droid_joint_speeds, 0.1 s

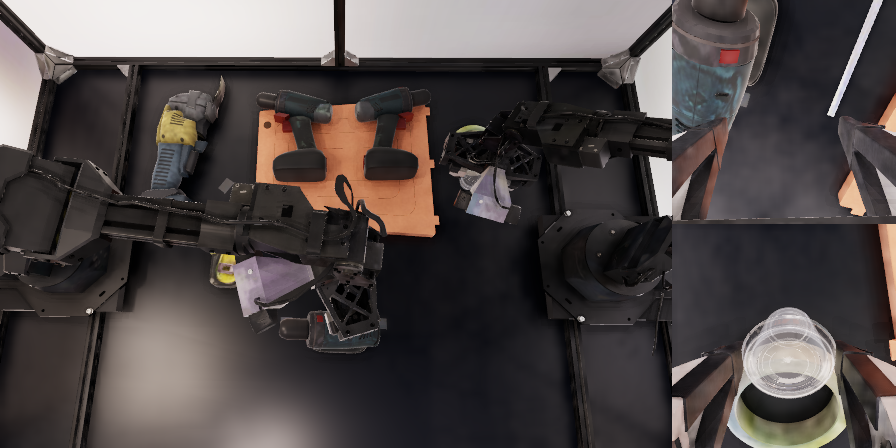R joints -36 -6 46 -1 48 -109, 154 -246 59, 3 3 -100, 26 96 4, 45. L joints -7 27 -30 -4 96 156, -69 -6 202, -7 7 -100, 95 30 -4, 60. Camera -147 -15 819, 27 2 -96, 2 -100 -1

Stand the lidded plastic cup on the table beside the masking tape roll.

[0.00, 0.06, 0.05, -0.02, -0.16, 0.05, 0.28, 0.72, -0.07, 0.32, -0.31, -0.05, -0.46, 0.00]
